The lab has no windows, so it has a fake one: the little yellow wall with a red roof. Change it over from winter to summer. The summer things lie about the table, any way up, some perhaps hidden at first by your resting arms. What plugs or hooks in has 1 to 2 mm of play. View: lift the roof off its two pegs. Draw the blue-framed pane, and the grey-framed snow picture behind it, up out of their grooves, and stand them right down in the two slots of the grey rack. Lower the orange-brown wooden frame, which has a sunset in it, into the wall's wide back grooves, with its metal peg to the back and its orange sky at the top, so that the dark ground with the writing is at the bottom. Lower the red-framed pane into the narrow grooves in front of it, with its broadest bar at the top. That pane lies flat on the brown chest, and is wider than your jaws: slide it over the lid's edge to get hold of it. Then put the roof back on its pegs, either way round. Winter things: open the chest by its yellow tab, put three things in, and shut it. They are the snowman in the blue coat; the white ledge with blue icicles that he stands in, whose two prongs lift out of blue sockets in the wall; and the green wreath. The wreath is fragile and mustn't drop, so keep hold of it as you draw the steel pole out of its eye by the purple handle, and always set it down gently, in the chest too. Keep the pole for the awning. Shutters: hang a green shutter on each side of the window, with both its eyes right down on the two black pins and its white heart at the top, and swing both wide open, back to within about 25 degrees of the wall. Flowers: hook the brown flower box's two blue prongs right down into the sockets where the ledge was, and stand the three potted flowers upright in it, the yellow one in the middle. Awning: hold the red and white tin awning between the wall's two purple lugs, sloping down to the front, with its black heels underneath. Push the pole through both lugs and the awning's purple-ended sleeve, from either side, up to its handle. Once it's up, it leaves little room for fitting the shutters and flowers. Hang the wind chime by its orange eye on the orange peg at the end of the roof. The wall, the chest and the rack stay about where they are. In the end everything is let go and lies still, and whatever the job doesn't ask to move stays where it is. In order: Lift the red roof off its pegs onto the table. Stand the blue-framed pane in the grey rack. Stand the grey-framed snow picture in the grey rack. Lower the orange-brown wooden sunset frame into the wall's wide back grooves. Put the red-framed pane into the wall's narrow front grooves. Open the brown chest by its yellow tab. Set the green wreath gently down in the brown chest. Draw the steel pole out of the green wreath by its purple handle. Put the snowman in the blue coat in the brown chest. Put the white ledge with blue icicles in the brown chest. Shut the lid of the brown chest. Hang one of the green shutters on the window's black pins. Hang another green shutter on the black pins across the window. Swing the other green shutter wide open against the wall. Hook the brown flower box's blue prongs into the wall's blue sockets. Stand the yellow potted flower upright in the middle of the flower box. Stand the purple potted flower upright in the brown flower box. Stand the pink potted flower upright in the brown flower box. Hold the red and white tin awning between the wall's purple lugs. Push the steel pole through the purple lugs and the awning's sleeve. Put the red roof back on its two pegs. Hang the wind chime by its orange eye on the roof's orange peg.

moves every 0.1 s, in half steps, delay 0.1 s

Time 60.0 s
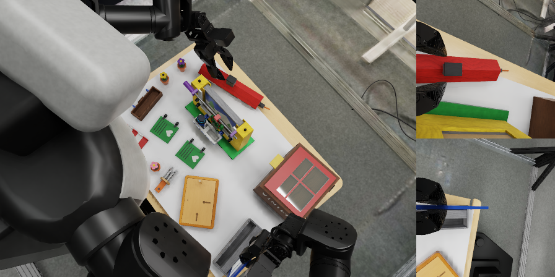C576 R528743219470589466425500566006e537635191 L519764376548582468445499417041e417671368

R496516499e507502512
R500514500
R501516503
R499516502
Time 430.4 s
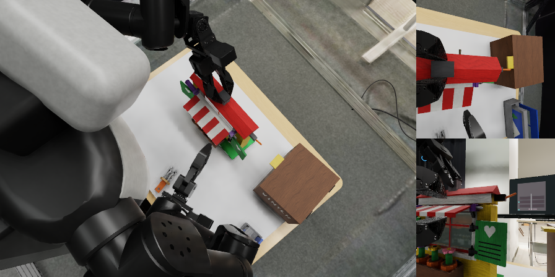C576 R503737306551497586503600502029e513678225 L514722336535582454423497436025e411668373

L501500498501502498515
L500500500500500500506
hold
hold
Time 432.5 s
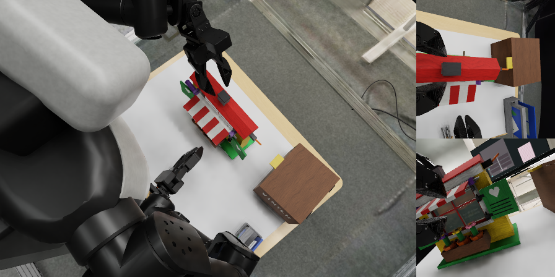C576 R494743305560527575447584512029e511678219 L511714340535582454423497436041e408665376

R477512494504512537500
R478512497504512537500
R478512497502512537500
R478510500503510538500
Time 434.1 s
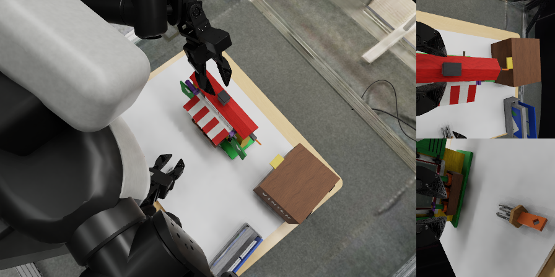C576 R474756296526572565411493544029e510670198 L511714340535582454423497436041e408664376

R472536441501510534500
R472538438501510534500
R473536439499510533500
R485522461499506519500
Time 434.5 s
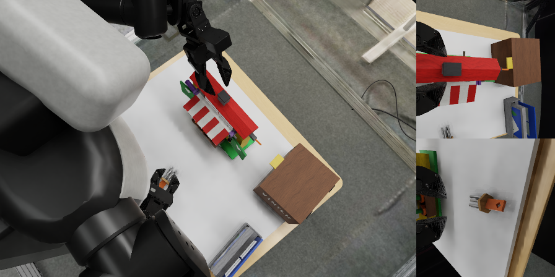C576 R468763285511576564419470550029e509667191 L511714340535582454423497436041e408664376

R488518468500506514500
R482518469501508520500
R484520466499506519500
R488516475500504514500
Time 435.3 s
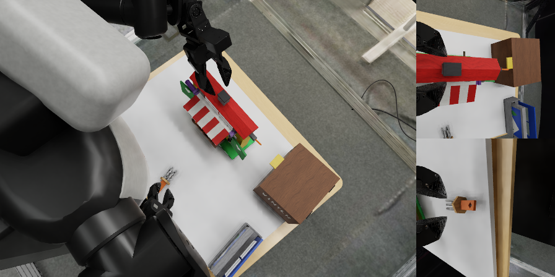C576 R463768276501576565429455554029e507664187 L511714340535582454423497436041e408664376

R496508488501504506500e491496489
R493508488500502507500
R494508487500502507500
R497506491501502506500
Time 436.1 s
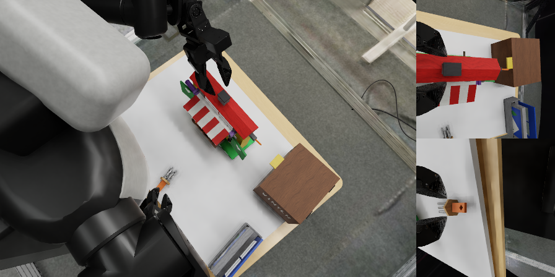C576 R462770273498576565433450555029e506664186 L511714340535582454423497436041e408664376

R502516516
R502528526497500501500
R502526533
R508512524
R504512519
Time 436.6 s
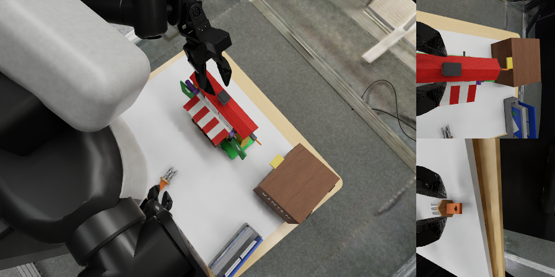C576 R462775276498577564434451556029e505666188 L511714340535582454423497436041e408664376

R503516521
R504514522
R504510519
R502510518
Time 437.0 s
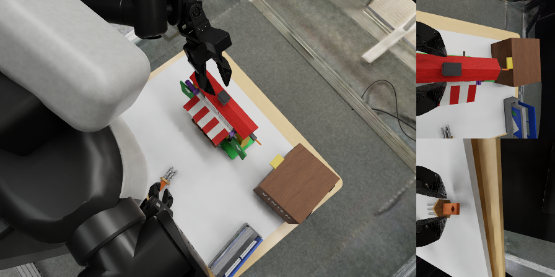C576 R462778278497577564434451556029e504668190 L511714340535582454423497436041e408664376

R503506517
R504506515
R503508517
R503506517
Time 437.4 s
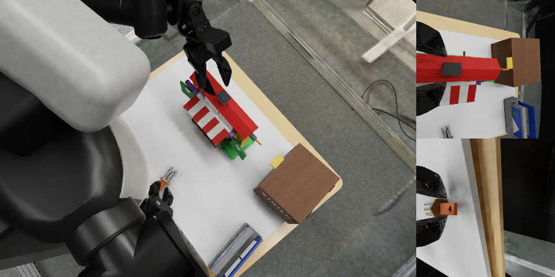C576 R461780280497577564434451556029e503670192 L511714340535582454423497436041e408664376

R506502513
R505500511
R503498509
R503498509
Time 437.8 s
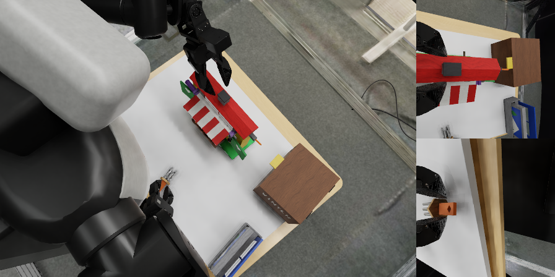C576 R462780280497577564434451556029e503670192 L511714340535582454423497436041e408664376

R503498509
R503498509502500501471
R503498509502500501471
R504498505500500500480
R502498504501500498481
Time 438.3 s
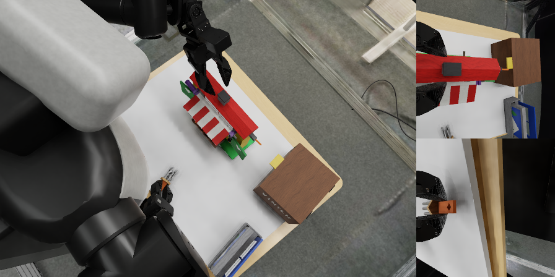C576 R462780281497577564434450556020e503670193 L511714340535582454423497436041e408664376

R502498504501500498481
hold
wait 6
R502474501
R502450501
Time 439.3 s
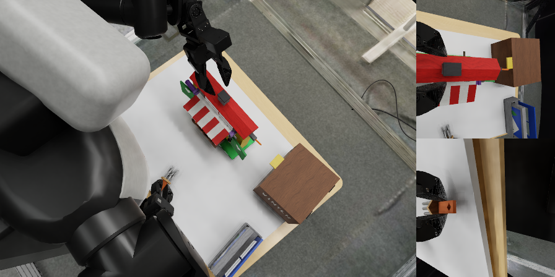C576 R462778281498577564434451556020e504669192 L511714340535582454423497436041e408664376

R513438502499506502490
R522438500495510504490
R537444498489516509490
R555450501487520513490
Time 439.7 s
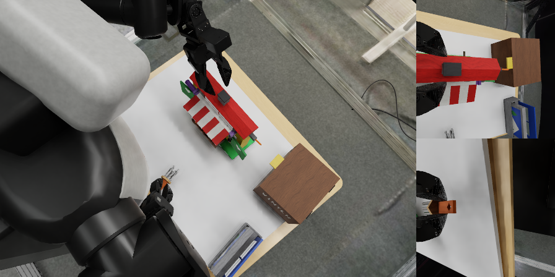C576 R465767280499580560440452564020e509663188 L511714340535582454423497436041e408664376

R564452504486524514490
R567452504483526515490
R567448504484526516490
R569448505487526516490
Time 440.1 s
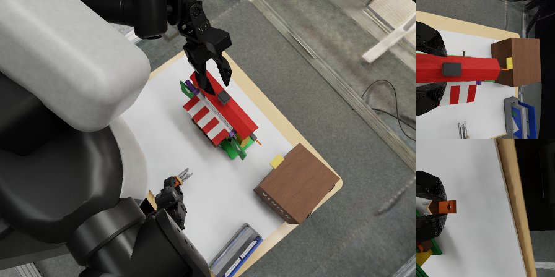C576 R478758279499587549459455579020e516656185 L511714340535582454423497436041e408664376

R568450502487526516490
R568450502486526517490
R570450503488526518490
R570448506491524518490
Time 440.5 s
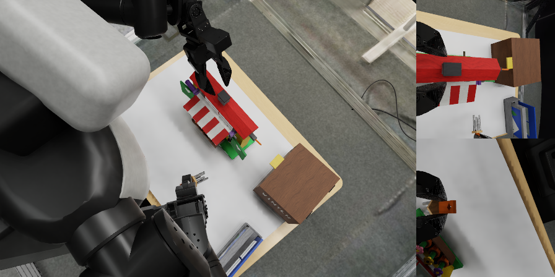C576 R490749278494592539483460590020e523647183 L511714340535582454423497436041e408664376

R572450504491524518490
R572450504491526518490
R571458509492526519490
R569464515494526520490
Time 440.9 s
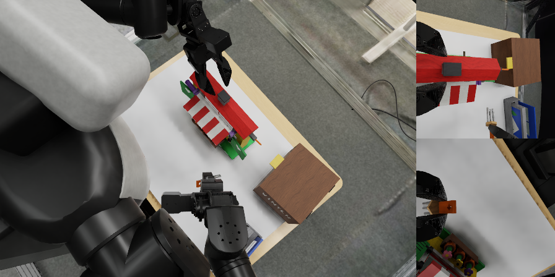C576 R501740278485593533506467594020e528638183 L511714340535582454423497436041e408664376

R572476522495526518490
R570484528495526518490
R567490530496526521490
R565492536498526521490
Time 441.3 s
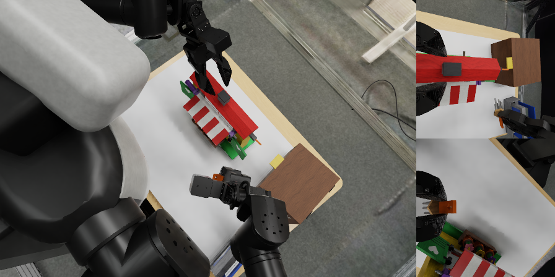C576 R513736282475591533529475592020e531636185 L511714340535582454423497436041e408664376

R566494534498528521490e502526516
R563494535497526522490e501530517
R558498532499526523490
R558496532502528523490
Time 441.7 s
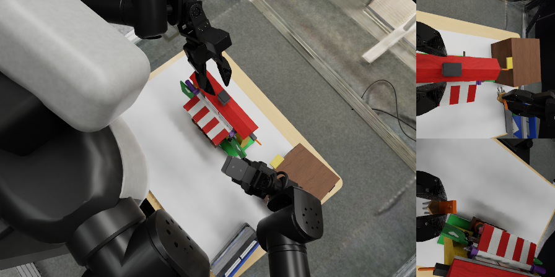C576 R524736289466587536550484585020e532641189 L511714340535582454423497436041e408664376

R563494532503528524490
R559494530503526521490
R542498521502516511490
R534496518503512509490
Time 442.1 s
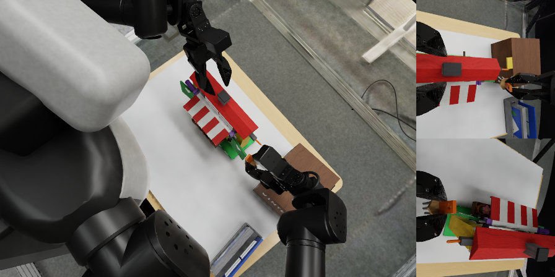C576 R535735294461581544565491576020e533645193 L511714340535582454423497436041e408664376

R531496518503514514490
R534496518502514511490
R528496516503512509490
R518496509502506504490
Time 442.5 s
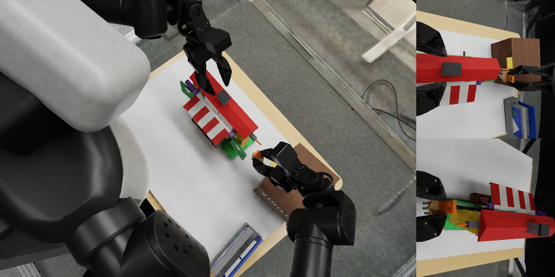C576 R539734297457576549572496569020e533647195 L511714340535582454423497436041e408664376

R514496507502506504490
R513496509502506504490
R516498508501506506490
R516496508501506506490
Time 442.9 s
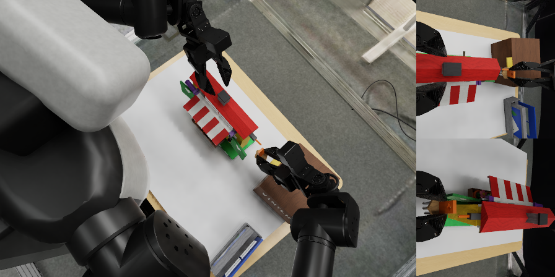C576 R541734298457574551574498567020e533649196 L511714340535582454423497436041e408664376

R518496509502508504490
R516496508502506504490
R510498507
R505496503
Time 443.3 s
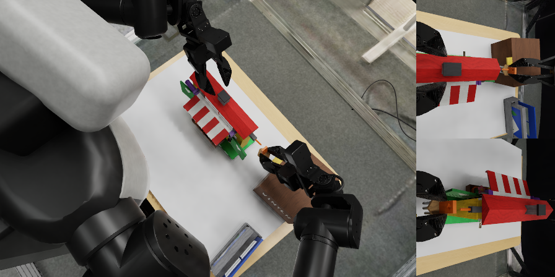C576 R544734300456573553577499564020e533650198 L511714340535582454423497436041e408664376

R503496502
R503496502
R503496502
R503496502
R503496502
R503496502
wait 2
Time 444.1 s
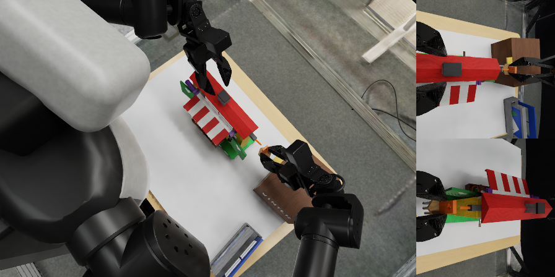C576 R544734300457573553577499564020e533650198 L511714340535582454423497436041e408664376

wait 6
R498502503
R493504507500502500490
R491504511
R486506510499502502490
R488508507
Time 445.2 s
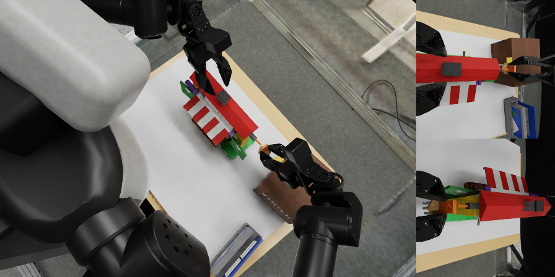C576 R544734301458573554578499562020e533650198 L511714340535582454423497436041e408664376

R491504503
R493504500
R494504501
R496504499
R496504499
R496504499
R496504499
R496504499
R496504499
R497504498
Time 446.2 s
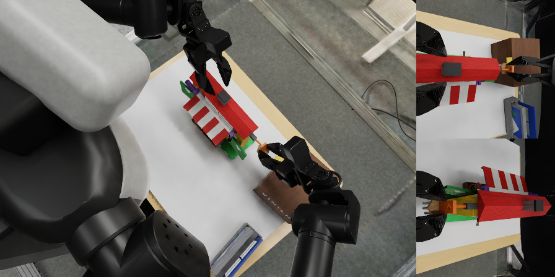C576 R543734302457573554578499563020e533650198 L511714340535582454423497436041e408664376

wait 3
R497502501
R496502502
R495504504
R495502504
R495502504
R495502504
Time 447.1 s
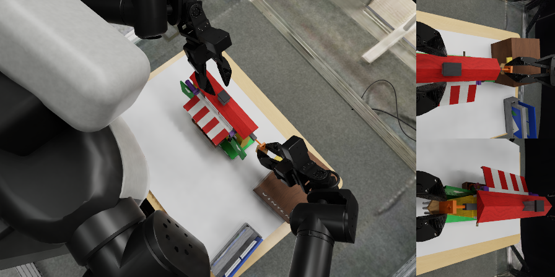C576 R542735303458573554578500562020e533651199 L511714340535582454423497436041e408664376

R494502506
R494502506
R492502509
R492504509
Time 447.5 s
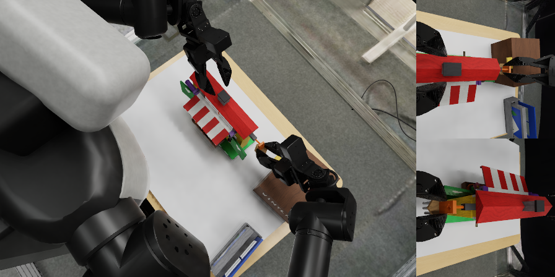C576 R541736304457573554578500562020e532652199 L511714340535582454423497436041e408664376

R493502510502498501490
R494502508503498502490
R497502505507500504490
R498502503507500507490
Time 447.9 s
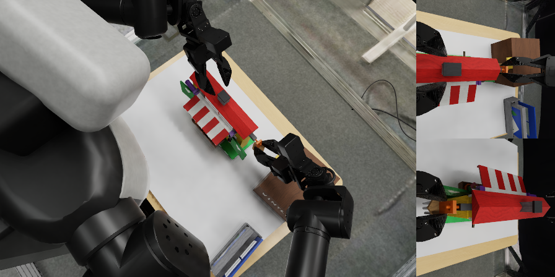C576 R540736306456570556578499563020e532653200 L511714340535582454423497436041e408664376

R496504502507500507490
R497502505509500508490
R498502503509502508490
R499504502507502507490
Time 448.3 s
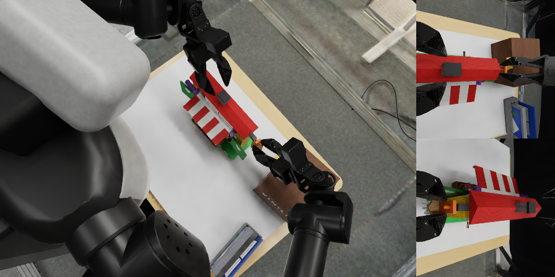C576 R539736306452564560578499563020e531656202 L511714340535582454423497436041e408664376

R498504503507500507490
R497502505509500508490
R499502502504500505490
hold
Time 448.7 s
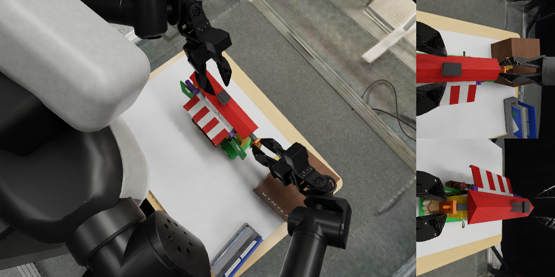C576 R538737307449558563578500563020e530658203 L511714340535582454423497436041e408664376

hold
hold
R503500499500500500516
R503500499500500500516
R503500499500500500514
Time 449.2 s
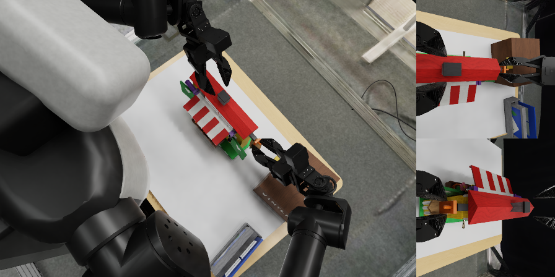C576 R538737307449559563578500563029e530658204 L511714340535582454423497436041e408664376

R499498502500500500506
hold
R501496503
hold
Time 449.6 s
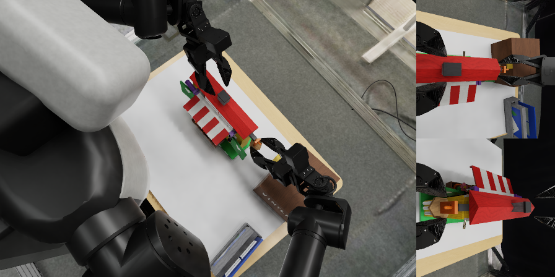C576 R538737307449559563578501563035e530658204 L511714340535582454423497436041e408664376

hold
hold
hold
hold
hold
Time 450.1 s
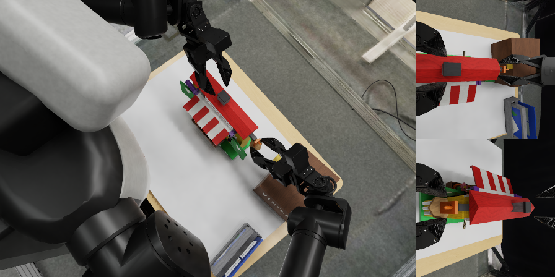C576 R538737307449559563578501563035e530658203 L511714340535582454423497436041e408664376

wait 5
R509488489 L494488508
R520476477 L488476514
R526474469 L491472518
R522476471 L494476513
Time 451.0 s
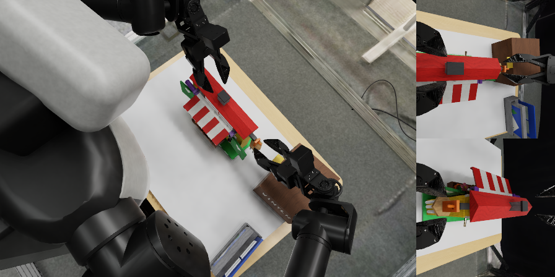C576 R542733304449558563578500563035e531655201 L509711342535582454423497436041e407663377

R515482474 L495480511
R510488478 L497484508
R506492480 L499492504
R504494483
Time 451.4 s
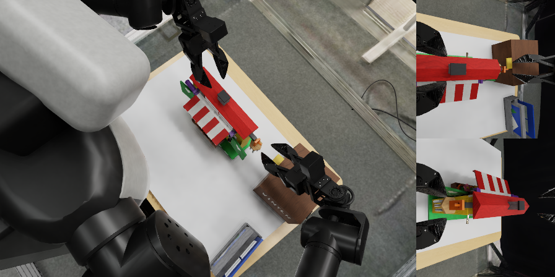C576 R545729300449559563578499563035e532652199 L508708343535582454423497436041e406662379

R503496485
R502496487
R502496487
R502496487
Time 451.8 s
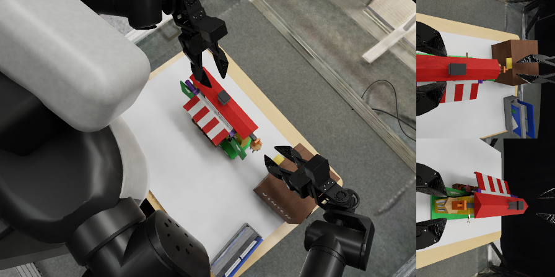C576 R547727298449559563578499563035e532651197 L508708343535582454423497436041e406662379

R500498486
R497502491
R494504494
R493506496
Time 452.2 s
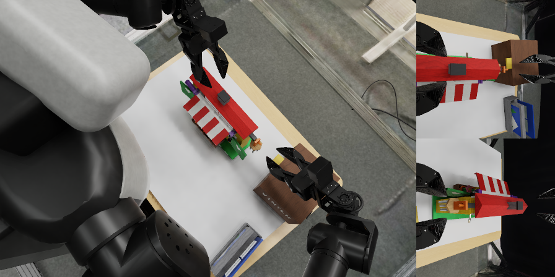C576 R548726297449559563578499563035e532650197 L508708343535582454423497436041e406662379

R493506496
R493506496
R493506496
R493506496
R493506496
R495504497
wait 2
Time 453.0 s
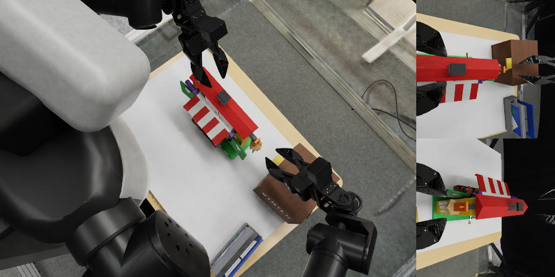C576 R547726296449559563578500563035e532650197 L508708343535582454423497436041e406662379

hold
hold
hold
hold
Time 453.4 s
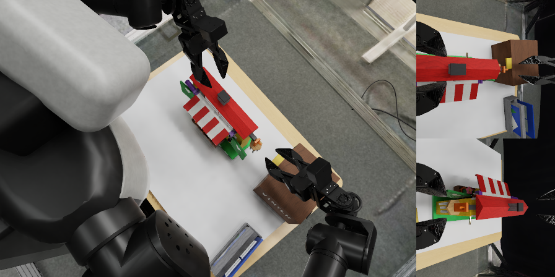C576 R547726296449559563578500563035e532650197 L508708343535582454423497436041e406662379

hold
hold
hold
hold
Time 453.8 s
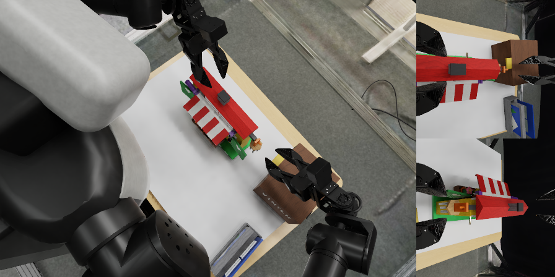C576 R547726296449559563578500563035e532650197 L508708343535582454423497436041e406662379

hold
hold
hold
hold
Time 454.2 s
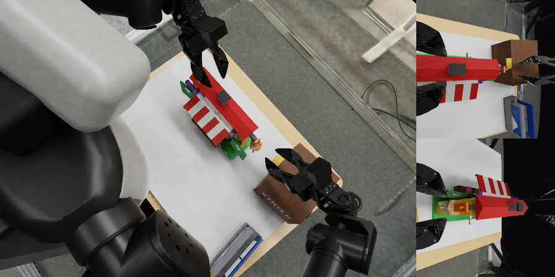C576 R547726296449559563578500563035e532650197 L508708343535582454423497436041e406662379

done
